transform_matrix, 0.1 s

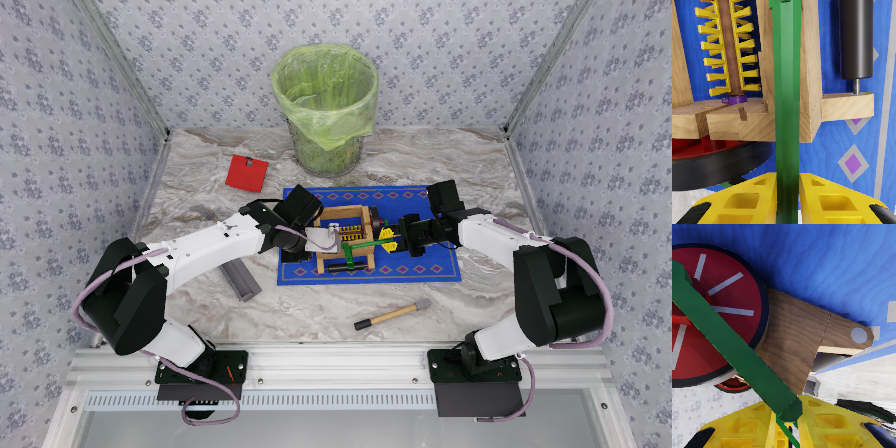R 280 -122 88, 15 74 -66, -91 -16 -38, 10. L 266 73 95, 29 -22 -93, -95 0 -30, 10. Camera -112 -2 853, 50 0 -87, 0 -100 -1
right matrix: 0.387 -0.910 0.146 0.280 -0.655 -0.160 0.739 -0.122 -0.649 -0.381 -0.658 0.088; gripper: 0.010
left matrix: -0.063 -0.954 0.293 0.266 -0.975 -0.004 -0.224 0.073 0.215 -0.299 -0.930 0.095; gripper: 0.010

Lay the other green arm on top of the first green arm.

right matrix: 0.385 -0.912 0.144 0.279 -0.660 -0.163 0.734 -0.120 -0.645 -0.377 -0.664 0.087; gripper: 0.000
left matrix: -0.061 -0.954 0.293 0.266 -0.975 -0.006 -0.224 0.073 0.216 -0.299 -0.930 0.095; gripper: 0.000
